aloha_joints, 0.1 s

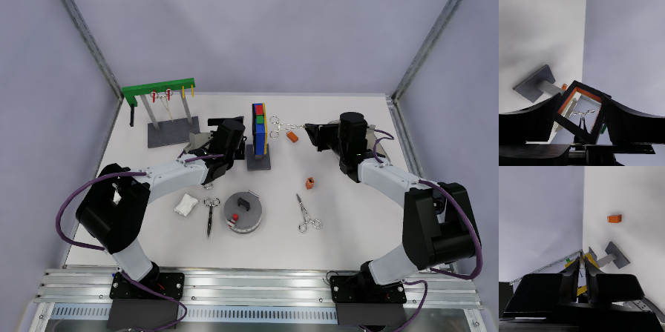R joints 12 91 51 13 -2 94, 450 -165 172, 86 23 -45, -45 -3 -89, 9. L joints -37 100 62 4 -32 -111, 437 58 164, 88 0 -47, 47 2 88, 84. Camera -110 12 854, 52 2 -85, 2 -100 -1
[-0.647, 1.747, 1.083, 0.073, -0.561, -1.932, 1.00, 0.205, 1.587, 0.895, 0.231, -0.040, 1.644, 0.11]

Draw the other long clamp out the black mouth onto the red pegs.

[-0.647, 1.747, 1.083, 0.073, -0.561, -1.932, 1.00, 0.212, 1.601, 0.906, 0.206, -0.040, 1.642, 0.00]
